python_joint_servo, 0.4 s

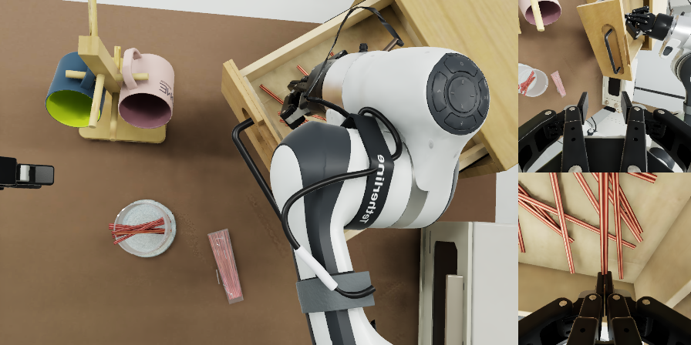R joints 8 28 -4 -74 19 115 130, 756 -250 267, 24 26 -94, -76 65 -2, 3. L joints -4 6 -12 -95 -57 108 0, 594 59 407, 5 -84 -54, 4 -54 84, 44. Camera 553 -140 1010, 10 -8 -99, 5 -99 9
right.servo_j([0.135, 0.480, -0.070, -1.288, 0.331, 2.008, 2.275])
right.gripper.move(0.003)
left.servo_j([-0.070, 0.101, -0.215, -1.655, -0.993, 1.886, 0.003])
left.gripper.move(0.044)

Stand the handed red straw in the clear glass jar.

right.servo_j([0.119, 0.484, -0.060, -1.094, 0.286, 1.753, 2.120])
right.gripper.move(0.000)
left.gripper.move(0.045)
